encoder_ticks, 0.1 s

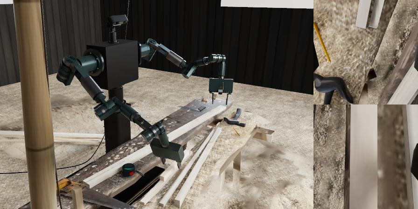R joints -37 86 124 -33 -1 95 -116, 647 -329 67, -4 46 -89, 100 9 0, 80. L joints -147 -74 135 -72 -54 96 30, 631 298 203, 9 -21 -97, -93 -37 -1, 79. Camera 1331 -1483 870, -52 78 -34, 83 56 0
1633,3031,3457,1673,2040,3134,723,80,380,1203,3588,1227,1437,3139,2393,79

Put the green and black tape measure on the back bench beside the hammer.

1614,3066,3423,1522,2018,3230,745,80,381,1205,3587,1231,1437,3139,2393,80
